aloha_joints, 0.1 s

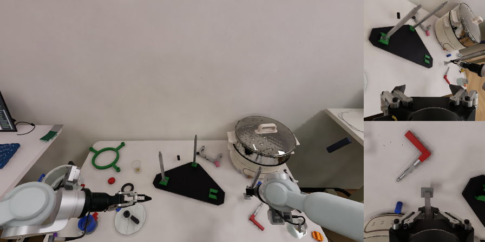R joints 4 24 -69 107 -68 18 -47, 495 -304 83, 50 -3 -87, 3 100 -2, 12. L joints 132 3 -77 -129 -133 26 -10, 358 133 267, 32 -68 -66, -12 -72 68, 90. Camera 100 -9 833, 76 2 -65, 2 -100 -1
[2.308, 0.055, -1.340, -2.259, -2.313, 0.450, -0.177, 1.00, 0.062, 0.423, -1.198, 1.860, -1.193, 0.308, -0.815, 0.13]

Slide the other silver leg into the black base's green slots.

[2.328, 0.198, -1.342, -2.212, -2.467, 0.384, -0.149, 1.00, 0.021, 0.512, -1.149, 1.869, -1.130, 0.241, -0.938, 0.00]
